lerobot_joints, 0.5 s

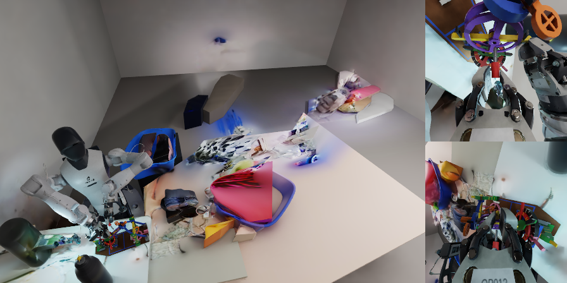R joints -133 87 118 -95 112 6 5, 537 12 263, 54 45 -71, -2 -84 -54, 7. L joints -12 -50 17 -125 -127 14 51, 430 27 249, 62 -34 -71, 61 -37 71, 17. Camera 1532 217 1658, -66 42 -62, 53 85 0
{"right_j1.pos": -132.7, "right_j2.pos": 87.1, "right_j3.pos": 117.7, "right_j4.pos": -95.3, "right_j5.pos": 111.6, "right_j6.pos": 6.2, "right_j7.pos": 5.4, "right_grip.pos": 5, "left_j1.pos": -11.8, "left_j2.pos": -50.4, "left_j3.pos": 17.1, "left_j4.pos": -125.1, "left_j5.pos": -127.1, "left_j6.pos": 14.2, "left_j7.pos": 51.4, "left_grip.pos": 14}

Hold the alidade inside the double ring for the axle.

{"right_j1.pos": -132.5, "right_j2.pos": 87.4, "right_j3.pos": 117.7, "right_j4.pos": -94.9, "right_j5.pos": 111.7, "right_j6.pos": 6.4, "right_j7.pos": 5.7, "right_grip.pos": 0, "left_j1.pos": -11.0, "left_j2.pos": -49.3, "left_j3.pos": 17.5, "left_j4.pos": -124.0, "left_j5.pos": -126.1, "left_j6.pos": 14.2, "left_j7.pos": 49.3, "left_grip.pos": 0}
